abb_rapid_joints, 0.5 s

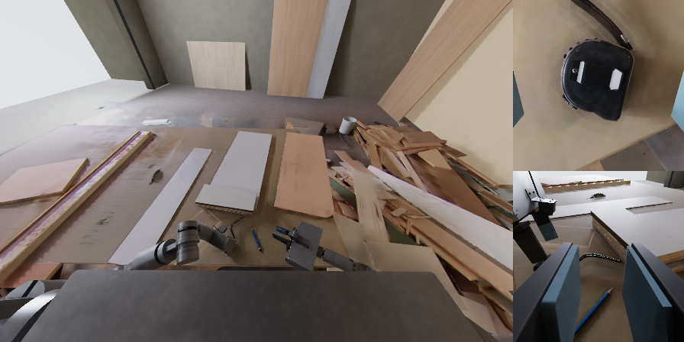R joints 96 -64 26 100 -49 -3 -113, 303 -89 168, 49 84 -21, 86 -51 -1, 22. L joints -98 -91 164 -117 2 107 -48, 307 139 73, 21 -18 -96, -45 -89 7, 82. Torso joints 40. Base. Camera 74 0 740, 71 -1 -71, 0 -100 1
T_ROB_R: MoveAbsJ [96.0,-64.0,25.9,99.7,-48.6,-3.0,-113.4], vmax, fine, tool0;
T_ROB_R: g_MoveTo 21.6;
T_ROB_L: MoveAbsJ [-98.1,-91.2,164.1,-116.6,1.5,106.6,-48.0], vmax, fine, tool0;
T_ROB_L: g_MoveTo 82.0;
Set_torso [40.0];
Set_base [0.0,0.0,0.0];

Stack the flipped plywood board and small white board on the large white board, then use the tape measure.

T_ROB_R: g_MoveTo 21.4;
T_ROB_L: MoveAbsJ [-94.6,-93.0,160.3,-108.2,5.4,100.1,-31.2], vmax, fine, tool0;
T_ROB_L: g_MoveTo 53.7;
